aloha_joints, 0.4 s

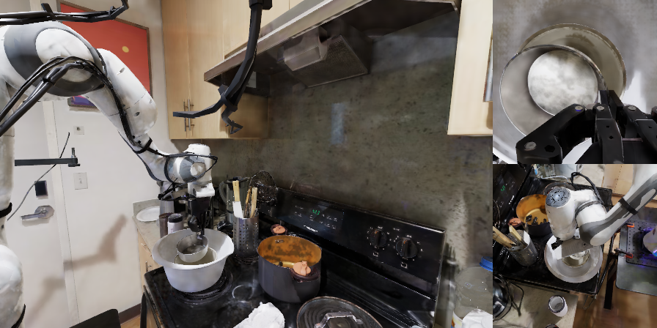R joints 18 6 6 -130 -1 134 83, 479 210 151, -2 0 -100, 86 51 -2, 4. Camera 145 -452 518, 64 75 -12, 76 -65 0
[0.309, 0.108, 0.102, -2.266, -0.021, 2.342, 1.446, 0.04]

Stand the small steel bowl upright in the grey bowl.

[0.323, 0.261, 0.086, -2.282, -0.076, 2.522, 1.519, 0.01]
